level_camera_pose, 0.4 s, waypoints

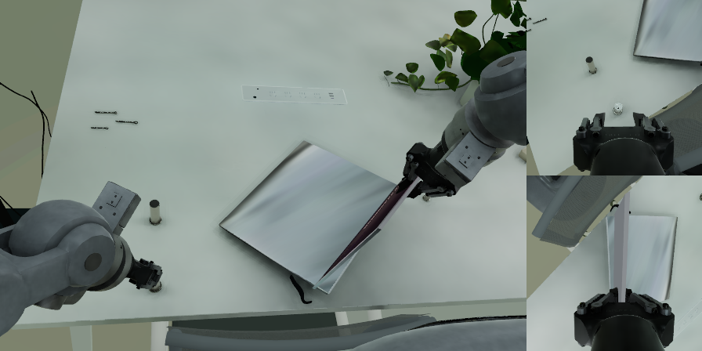R 331 598 443, -6 97 23, -76 -19 62, 8. L -91 715 330, 17 91 37, 91 0 -41, 51. Camera 847, 12 79 60, 99 -15 0
R583650361494597523424481562008 L477679333517591537591500459051

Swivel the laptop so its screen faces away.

R571650354506597523458482589000
